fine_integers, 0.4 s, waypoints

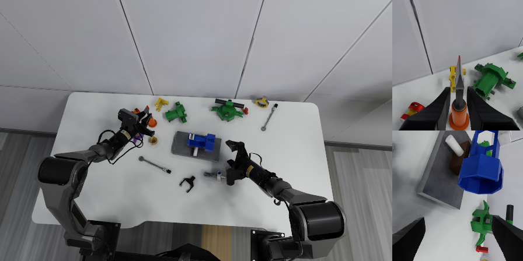R 328 -160 82, 64 51 -58, 60 15 79, 88. L 469 189 104, 83 -41 -38, -44 -90 -1, 23. Camera 58 -45 958, 38 3 -92, 5 -100 -1
32842,-16041,8200,14047,21417,12549,8847,46901,18894,10401,23561,-5540,15841,2324

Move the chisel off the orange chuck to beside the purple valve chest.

32864,-16033,8195,14051,21415,12541,8910,46902,18879,10358,23596,-5519,15830,0
